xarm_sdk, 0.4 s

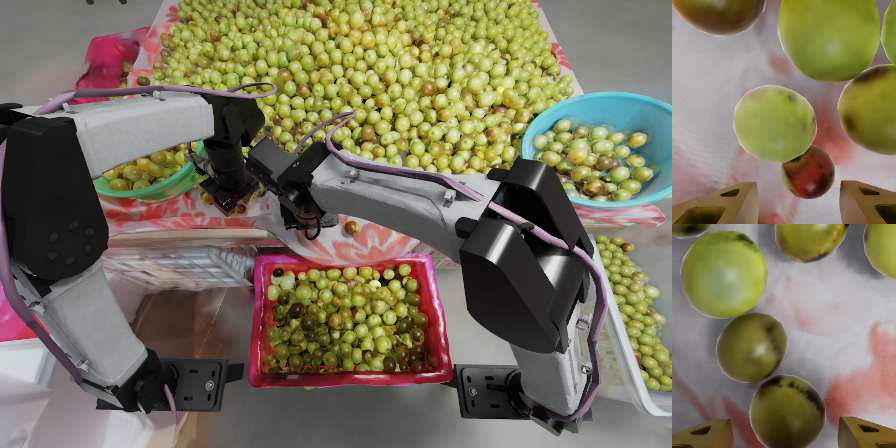R 312 66 414, 27 8 -96, 13 -99 -5, 41. L 346 227 407, -10 17 -98, 77 -61 -18, 31. Camera 55 -1 940, 42 2 -91, 2 -100 -2
right.set_servo_cartesian([312.4, 65.9, 414.3, -177.1, -16.3, 6.9])
right.set_gripper_position(367)
left.set_servo_cartesian([346.1, 226.9, 406.9, -169.3, -4.2, 51.0])
left.set_gripper_position(282)

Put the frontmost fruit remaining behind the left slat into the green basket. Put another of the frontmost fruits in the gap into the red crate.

right.set_servo_cartesian([315.3, 67.5, 391.4, -176.9, -16.5, 7.1])
right.set_gripper_position(374)
left.set_servo_cartesian([350.8, 229.1, 390.1, -170.1, -4.2, 50.3])
left.set_gripper_position(278)
